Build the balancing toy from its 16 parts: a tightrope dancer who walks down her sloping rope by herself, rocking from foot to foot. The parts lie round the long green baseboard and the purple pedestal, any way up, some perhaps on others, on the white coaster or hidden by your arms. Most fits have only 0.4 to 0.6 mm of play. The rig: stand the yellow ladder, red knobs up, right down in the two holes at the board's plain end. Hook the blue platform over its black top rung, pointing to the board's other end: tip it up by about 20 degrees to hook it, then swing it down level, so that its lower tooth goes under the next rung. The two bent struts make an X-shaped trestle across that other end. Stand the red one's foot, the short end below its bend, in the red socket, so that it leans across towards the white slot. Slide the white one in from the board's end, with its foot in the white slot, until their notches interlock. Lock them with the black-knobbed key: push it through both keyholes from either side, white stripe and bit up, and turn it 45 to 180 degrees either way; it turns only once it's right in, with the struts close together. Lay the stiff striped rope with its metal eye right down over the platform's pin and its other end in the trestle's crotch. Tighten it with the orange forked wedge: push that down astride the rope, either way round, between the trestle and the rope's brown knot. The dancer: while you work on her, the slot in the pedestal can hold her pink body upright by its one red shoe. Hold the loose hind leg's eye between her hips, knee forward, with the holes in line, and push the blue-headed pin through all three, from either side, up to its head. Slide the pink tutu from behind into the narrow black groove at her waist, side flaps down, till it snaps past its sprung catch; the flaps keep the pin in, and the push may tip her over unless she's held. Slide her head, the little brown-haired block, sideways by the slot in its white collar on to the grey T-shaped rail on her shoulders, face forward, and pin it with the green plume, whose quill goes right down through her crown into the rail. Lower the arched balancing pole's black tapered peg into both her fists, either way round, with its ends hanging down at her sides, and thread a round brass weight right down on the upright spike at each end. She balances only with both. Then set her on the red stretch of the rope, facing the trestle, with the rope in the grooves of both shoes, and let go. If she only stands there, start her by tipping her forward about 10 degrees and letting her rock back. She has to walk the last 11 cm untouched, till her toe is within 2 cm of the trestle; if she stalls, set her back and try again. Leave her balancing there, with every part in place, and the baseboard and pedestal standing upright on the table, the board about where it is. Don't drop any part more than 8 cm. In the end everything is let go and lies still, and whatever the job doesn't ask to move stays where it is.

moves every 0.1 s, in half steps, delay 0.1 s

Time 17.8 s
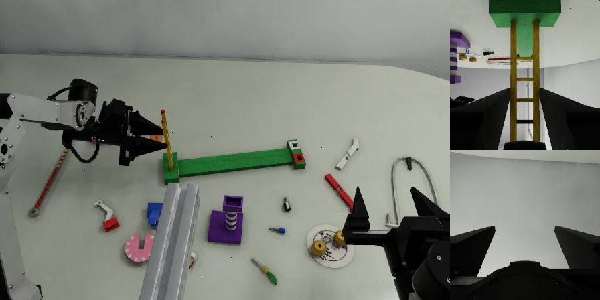C548 R565623339503505600400505503088 L464647391593534514485499599037

L498492506
L500492502
L502492500
L498492500
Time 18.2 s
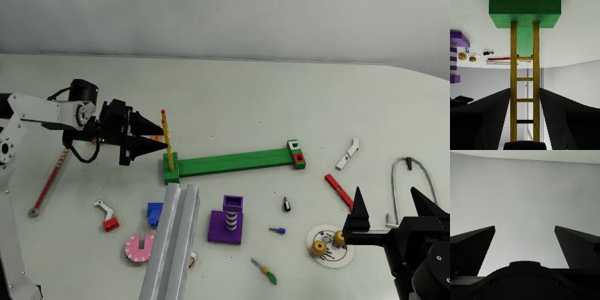C548 R565623339503505600400505503088 L464648391593534514485500599037

L494492498
L492490501
L492490503
L496490502
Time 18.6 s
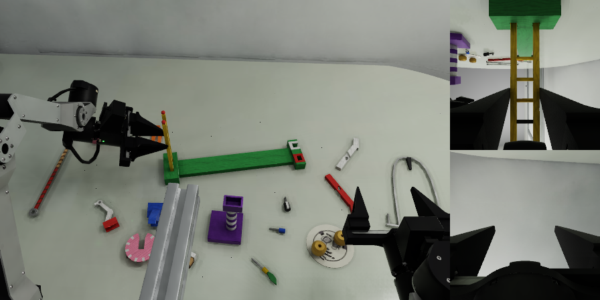C548 R565623339503505600400505503088 L464648391593534514485499599037

L498492502
L498492502
L498492502
L498490502
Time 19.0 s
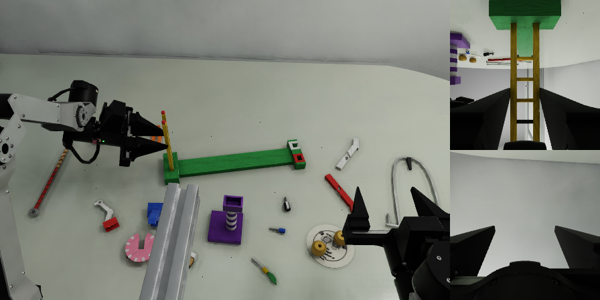C548 R565623339503505600400505503088 L464648391593534514485499599037

L498490502
L498492502
L498494502
L498496502
L498496502
hold
L498502500498500500490
L498508500
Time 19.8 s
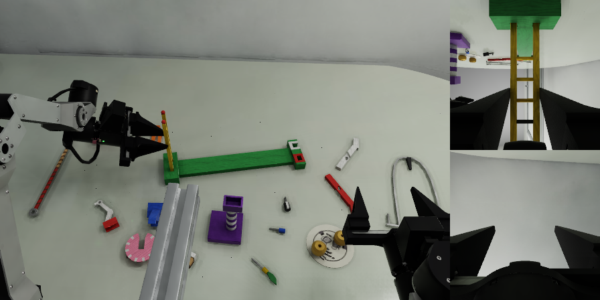C548 R565623339503505600400505503088 L464648391593534514485500599037

L496512500
L494512500500498500490
L498514502
L500516500
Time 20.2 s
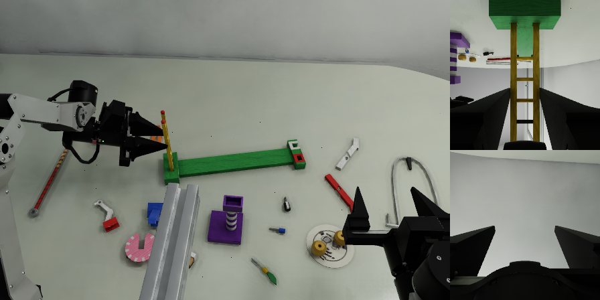C548 R565623339503505600400505503088 L464648391593534515484500599037

L502516500
L502516498
L500516500
L496516500
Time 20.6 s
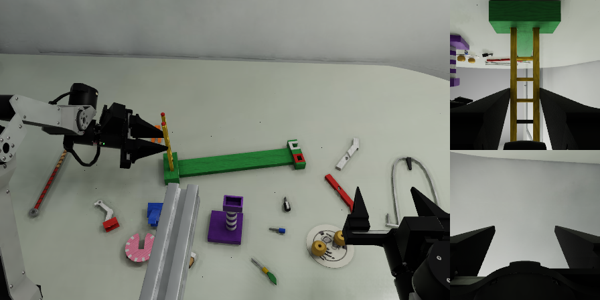C548 R565623339503505600400505503088 L464650391593534515484500599037

L496514500
L498510502
L498508502
L498508500
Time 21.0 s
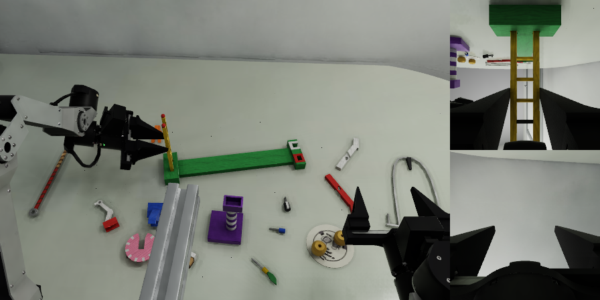C548 R565623339503505600400505503088 L464651391593534515484500599037

L498508500
L496508502
L498506500
L498504500
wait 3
L500500500500500500514
L500498500500500500512
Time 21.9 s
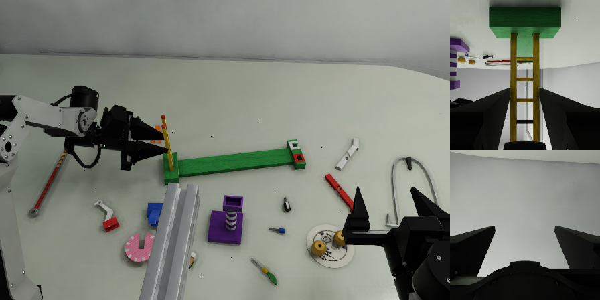C548 R565623339503505600400505503088 L464652391593534515484500599038

L500498500500500500510
L504496498
L506494498
L506494498
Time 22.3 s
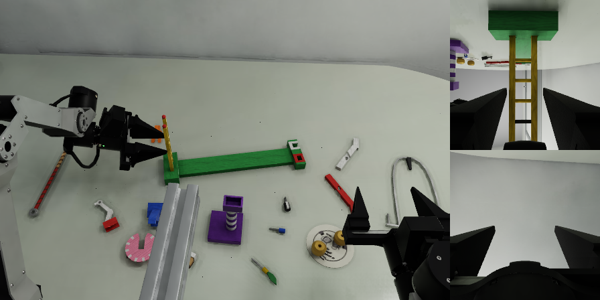C548 R565623339503505600400505503088 L463652391593534515484501599048

L506494498
L506494498
L504496498
L504498500
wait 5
L490496499
L478492498500498500500
L474490496500494500500
L469488494502488500500
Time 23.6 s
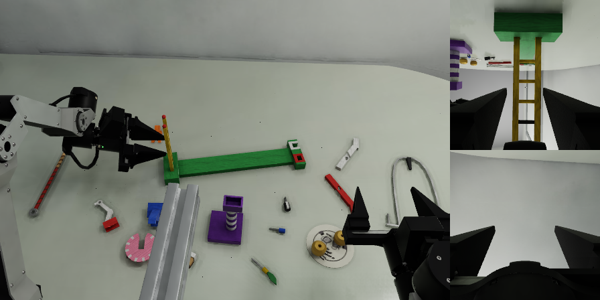C548 R565623339503505600400505503088 L461652390592535515483501599048

L477494486502484500500
L483498481502480500500
L492502475502476502500
L498504470502474504500
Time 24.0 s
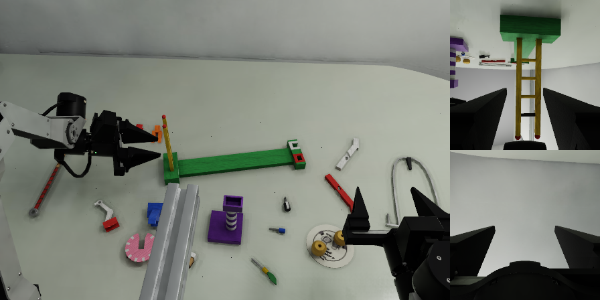C548 R565623339503505600400505503088 L459652388590535527470502595048

L501504464502472504500
L505504460502472502500
L507504455502468502495
L507506453500466502495
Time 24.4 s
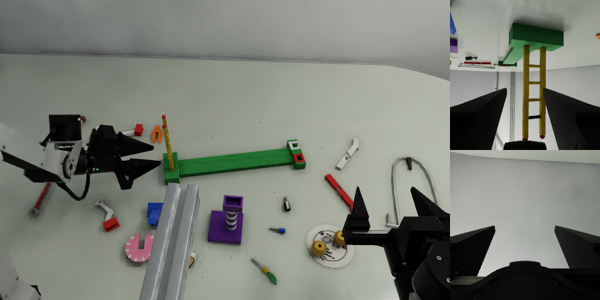C548 R565623339503505600400505503088 L458654382580537547449502586047

L508506449502466500494
L508506449502466500500
L510508447500466502500
L512506447500466502500
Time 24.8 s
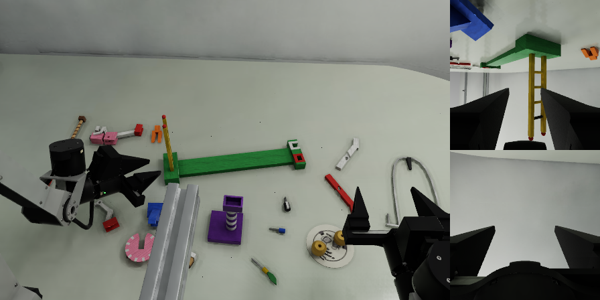C548 R565623339503505600400505503088 L458656375563538567427502568042

L514504447502468500500
L516504447502470500500
L516508447500472500495
L520506448500476500495
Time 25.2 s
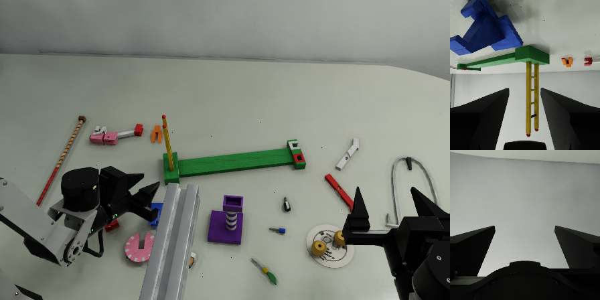C548 R565623339503505600400505503088 L457657367541538583410501544040

L520508450498478500495
L520508450498478500500
L521510452498478500500
L521512456498480502500
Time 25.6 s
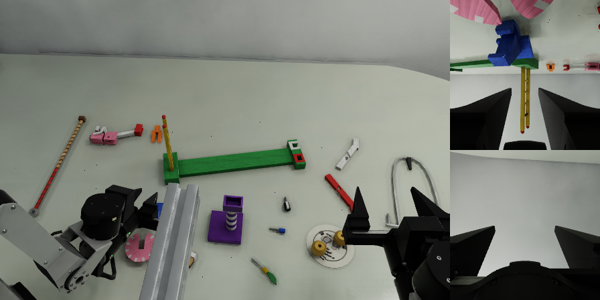C548 R565623339503505600400505503088 L456659360521539590402502522035

L522508466498490502500
L522504472500494502500
L513502479500490500500
L511502481500490502500
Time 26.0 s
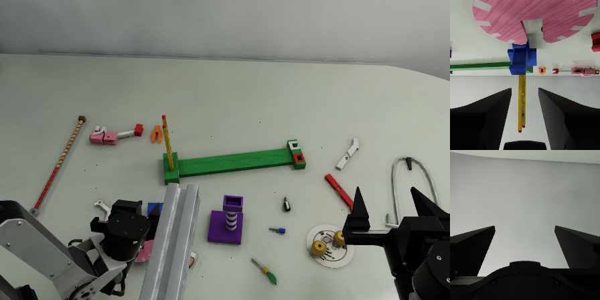C548 R565623339503505600400505503088 L458660355511540591401501511035

L509500483500492502500
L509498483502492500500
L507498483504490500500
L509498487502492502500
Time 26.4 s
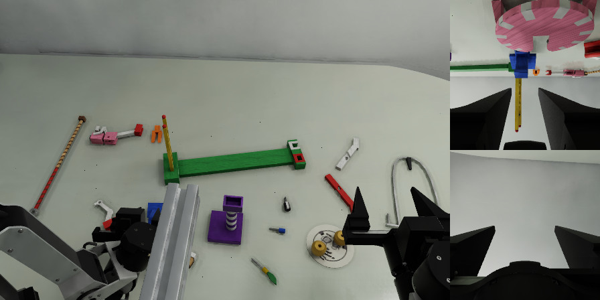C548 R565623339503505600400505503088 L458660352503539592400501503035

L509500491
L506498498
hold
hold
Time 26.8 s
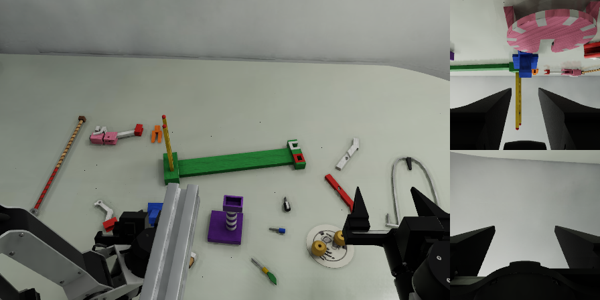C548 R565623339503505600400505503088 L459661351502540592400500502035

hold
L498508502
L498518502
L496518500
L494522498
L494520498500498502500
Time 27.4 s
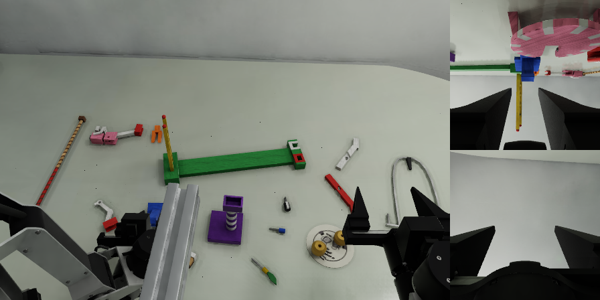C548 R565623339503505600400505503088 L460662351502539592400501502035

L494522498
L492522499
L494522498
L494520498
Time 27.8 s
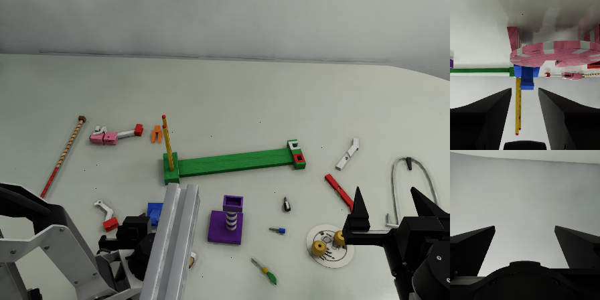C548 R565623339503505600400505503088 L459665352502538592400501501035

L494516498
L494512498498500502464
L496506498498500500464
L496504498498500500479
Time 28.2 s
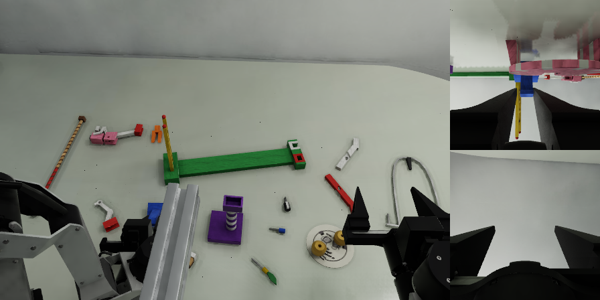C548 R565623339503505600400505503088 L459667351501538592400501501016

L496502500500500500484
L496502498500500502484
L496502498500500502484
hold
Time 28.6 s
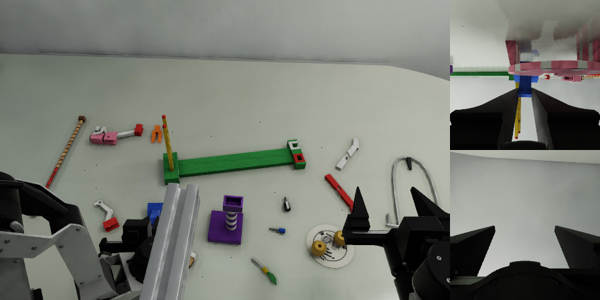C548 R565623339503505600400505503088 L459667351501538592400501501016

hold
hold
hold
R494500502494502506500 L500492500
R490500507489504511500 L502480500
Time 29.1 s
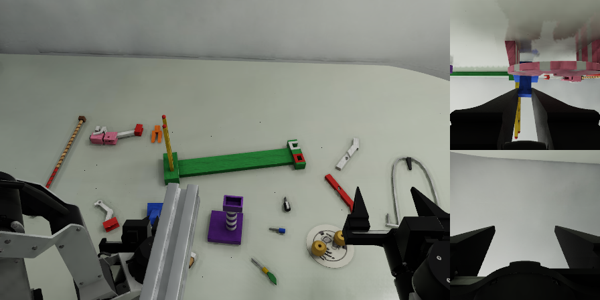C548 R566623339506506600400503506088 L459667351501538592400501501016

R477498512483502515500 L504466502
R471500516477502520500 L510452503504502500490
R461500519471502520492 L523442508510506501490
R459500521469504520492 L527440510514510505490
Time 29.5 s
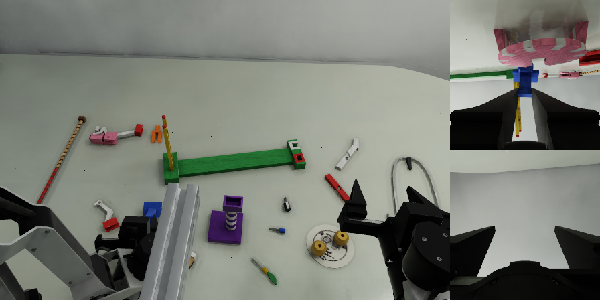C548 R563622341511519598401489513085 L458662351500539592400493503016

R455498521469502520492 L533446512517512513490
R458500523469504520495 L535450511519514519490
R462498523469506520493 L541456511520516521490
R464498523469508520495 L539462509520516523490
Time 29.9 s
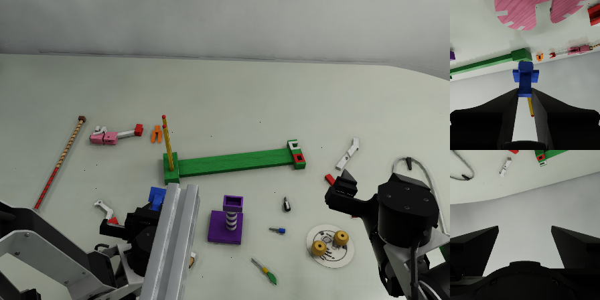C548 R557622344510537592405477520076 L463654353504530595403478511016

R466498523469508520494 L539466509520516525490
R466498525471508520500 L537468509520516527490
R468498524472510522494 L535468509518516527490
R470498524470510524495 L535470509518516525490
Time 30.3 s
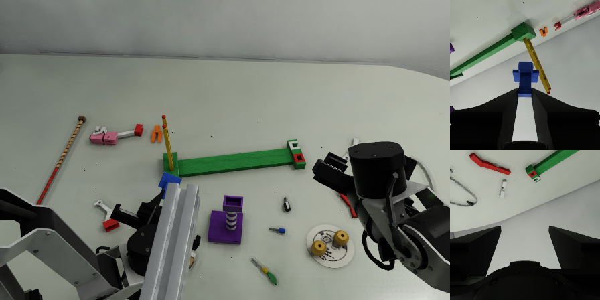C548 R551621348508558581413465534068 L469647355511517598414453518016

R470496524470510524493 L537466511518516525490
R474496524472512522495 L535468511518516525490
R472496524472512522494 L535466511520518525490
R472498524472512524500 L533466514520516525490
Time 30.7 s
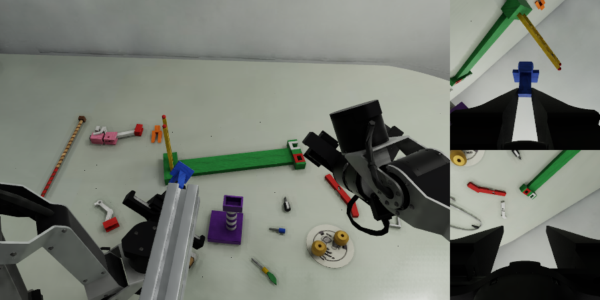C548 R544621352502574567423458548061 L476641356521508597429433521016

R472498526472512524493 L531464514520514525490
R474498526472512522495 L531460514520516525490
R474498526472512524494 L533460514520516525490
R474498524472512524500 L531460514520514525490
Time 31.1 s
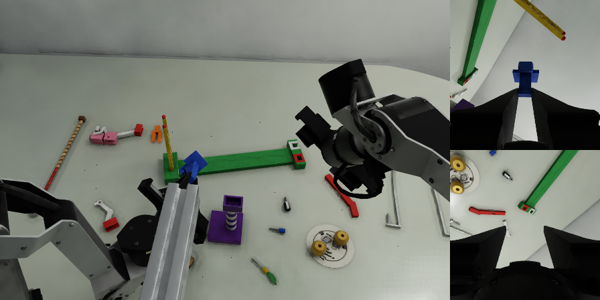C548 R538620355492585552435456561054 L482637358532502595450416519016

R476498526472512524493 L531456514520514523490
R476498526472512524495 L529454514520516523490
R476498526472514524494 L529452514520516525490
R474498526470512524495 L527450516522514524490
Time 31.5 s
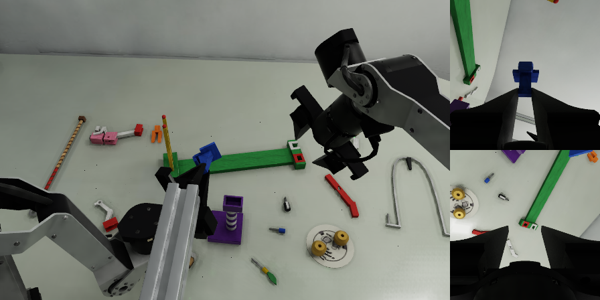C548 R532619358479591536448459575046 L489631360544499590472405513016

R474498526472512524493 L527450514520514521490
R476498528472514524495 L523454514517512519490
R476500526472512524494 L517458513517510513490
R474500528472512524500 L515460511515508509490
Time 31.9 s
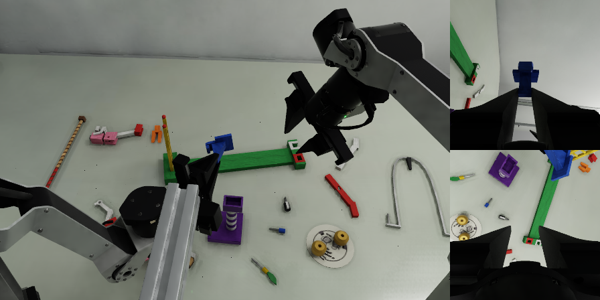C548 R526618362465592520461466585039 L494626362553497585489401504016

R474500526472514524494 L507472508508504503490
R476500526472512524495 L502478506
R476500526472512524493 L500482504
R476500528472514524495 L500484502
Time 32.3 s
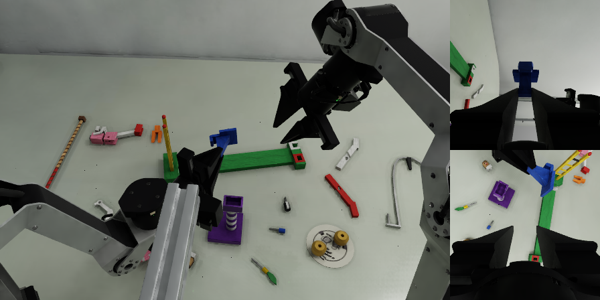C548 R521616365450586506473478594031 L495624362555497584493400501016

R474500526472512524494 L500486502
R474500526472512524500 L502486502
R472506522474510522494 L502488502
R469512518475508520500 L500492500
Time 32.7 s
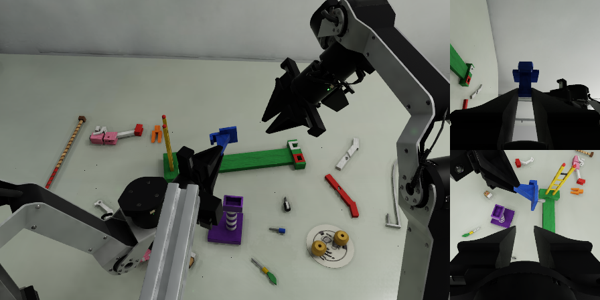C548 R515615369438578496482490598025 L495623363555496584492400501016

R479510512485506511500 L500496500
R482514507490504507500
R480512505492502507500
R480512503494502506500
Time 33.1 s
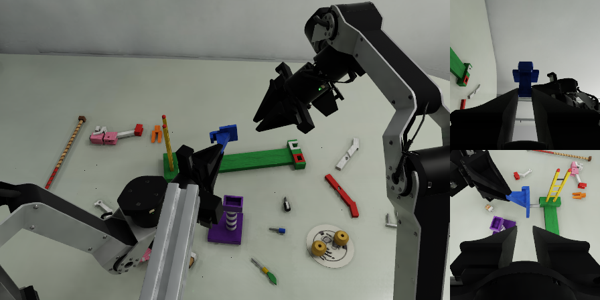C548 R511617371431572491487499599022 L495622363555495584491400500016

R484512503494502504500
R486512499
R486512497
R484512495
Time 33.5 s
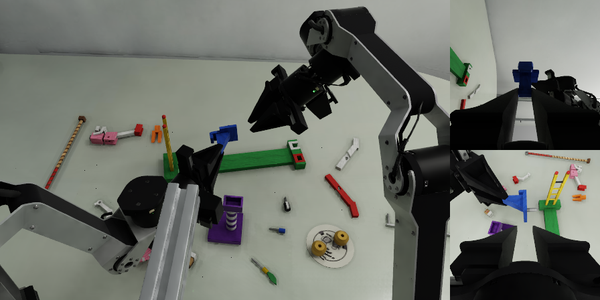C548 R509619372430571491488501599022 L495622363555495584491400500016

R484510495
R490506497
R494502496
hold
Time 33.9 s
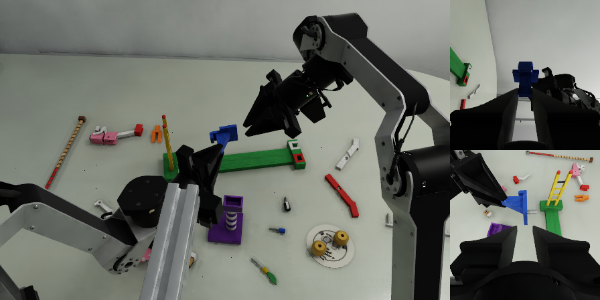C548 R507621371430570490488502599022 L495622363555495584491400500016

hold
hold
R490504499502498502500
R484512499
R482516495502498500500
